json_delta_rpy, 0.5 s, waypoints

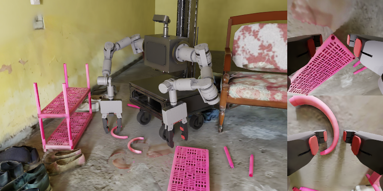R 389 -196 18, 0 0 -100, 84 -54 0, 74. L 158 371 116, -15 4 -99, -99 6 15, 106. Camera 1239 1547 1042, -52 -78 -34, -83 56 0

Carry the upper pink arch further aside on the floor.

{"right": {"position": {"x": -0.3, "y": -1.2, "z": -3.6}, "rotation": {"roll": -0.1, "pitch": -0.1, "yaw": 0.1}, "grip": 0.36}, "left": {"position": {"x": 0.8, "y": -0.3, "z": -0.3}, "rotation": {"roll": 0.1, "pitch": 0.4, "yaw": -0.1}}}
